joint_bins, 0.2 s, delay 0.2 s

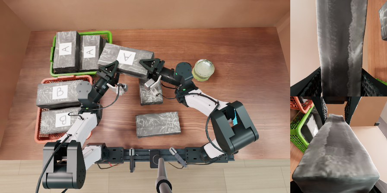R joints 27 98 47 51 -39 -90, 368 50 254, 42 91 -1, 2 0 100, 48. L joints -1 75 24 49 33 89, 367 161 249, 84 -55 -2, -4 -4 -100, 47. Camera 15 26 913, 31 2 -95, 0 -100 -2

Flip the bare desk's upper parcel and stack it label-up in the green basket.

128 128 127 129 132 129 252 128 128 128 128 128 128 7
